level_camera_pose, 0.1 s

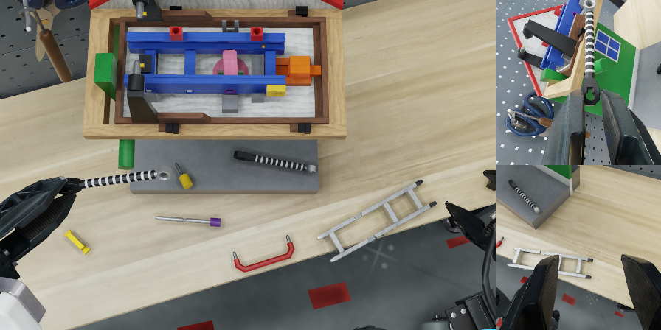R 225 654 148, -49 61 62, 79 0 61, 49. L -155 532 121, 71 17 68, 25 85 -47, 13. Camera 791, 0 96 26, 100 0 0
R556663287451561562579500561049 L461633280571517568525585453013

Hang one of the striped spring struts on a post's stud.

L461620287570508571519594471000
